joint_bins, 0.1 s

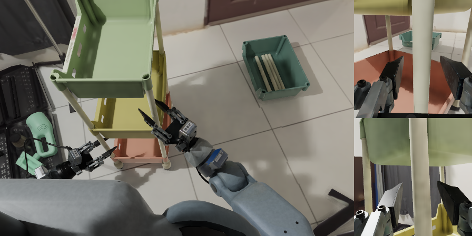R joints -82 34 2 111 43 46 -20, 359 -94 495, 58 74 35, 79 -62 1, 45. L joints 80 -53 -2 -84 -26 -37 28, 355 70 242, 60 -80 -2, -80 -60 0, 45. Camera -3 -205 1116, 46 4 -89, 2 -100 -4

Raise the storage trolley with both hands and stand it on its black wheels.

124 128 131 127 130 130 125 156 129 129 128 129 127 124 128 156
